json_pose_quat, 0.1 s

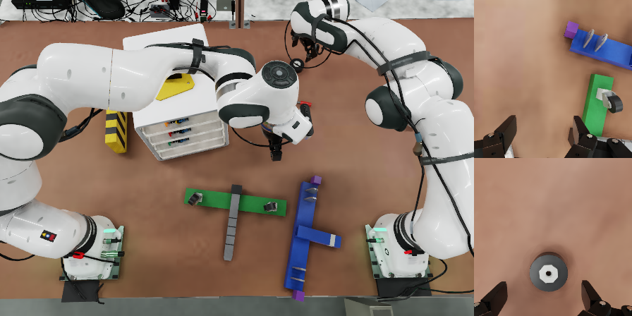R 731 -247 84, 1 0 -100, -86 -51 -1, 89. L 247 -92 228, -3 -9 -100, -100 -5 3, 70. Camera -98 20 1039, 36 0 -93, -1 -100 -1
{"right": {"position": [0.731, -0.247, 0.084], "rotation": [0.001, -0.870, 0.493, -0.005], "gripper": 0.089}, "left": {"position": [0.247, -0.092, 0.228], "rotation": [0.044, 0.725, -0.687, 0.022], "gripper": 0.070}}

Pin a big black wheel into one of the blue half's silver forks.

{"right": {"position": [0.730, -0.247, 0.082], "rotation": [0.000, -0.871, 0.492, -0.005]}, "left": {"position": [0.247, -0.094, 0.228], "rotation": [0.045, 0.726, -0.686, 0.023]}}
